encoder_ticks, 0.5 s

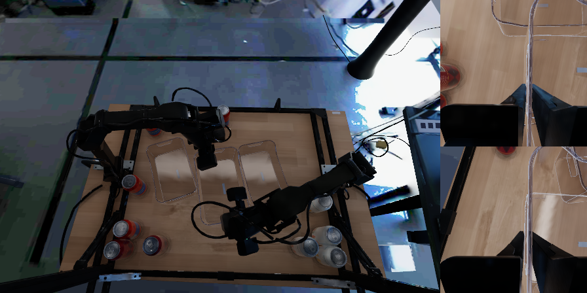R joints 27 115 108 -56 11 11, -190 -6 196, -3 51 -86, 97 21 8, 4. L joints 9 102 97 -65 3 -4, 50 61 210, -1 -35 -94, -98 -19 8, 4. Camera -253 22 916, 41 1 -91, 2 -100 0
2358,3353,3281,1416,2178,2168,4,2150,3208,3147,1307,2087,2002,4

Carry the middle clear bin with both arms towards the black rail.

2506,3496,3478,1333,2244,2307,0,1953,3247,3165,1334,2020,1813,0
